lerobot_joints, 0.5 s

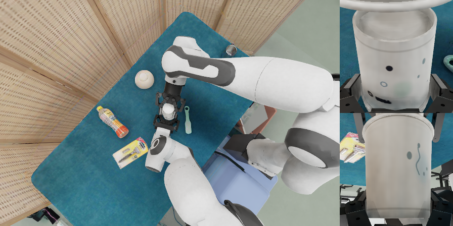R joints 6 23 -4 -109 50 97 -2, 520 -50 200, -36 74 -58, -90 -44 0, 53. L joints -32 32 9 -127 -127 132 112, 527 -70 37, 38 -77 -51, -90 -44 -1, 73. Camera 440 24 938, 10 -11 -99, -75 -66 0
{"right_j1.pos": 6.2, "right_j2.pos": 23.3, "right_j3.pos": -4.5, "right_j4.pos": -108.7, "right_j5.pos": 50.4, "right_j6.pos": 97.1, "right_j7.pos": -2.3, "right_grip.pos": 62, "left_j1.pos": -32.1, "left_j2.pos": 31.9, "left_j3.pos": 9.2, "left_j4.pos": -127.0, "left_j5.pos": -127.1, "left_j6.pos": 132.3, "left_j7.pos": 111.8, "left_grip.pos": 86}

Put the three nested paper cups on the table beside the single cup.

{"right_j1.pos": 6.2, "right_j2.pos": 22.1, "right_j3.pos": -4.5, "right_j4.pos": -110.2, "right_j5.pos": 50.5, "right_j6.pos": 97.5, "right_j7.pos": -2.4, "right_grip.pos": 62, "left_j1.pos": -32.4, "left_j2.pos": 31.2, "left_j3.pos": 9.2, "left_j4.pos": -126.9, "left_j5.pos": -125.0, "left_j6.pos": 134.2, "left_j7.pos": 109.9, "left_grip.pos": 86}
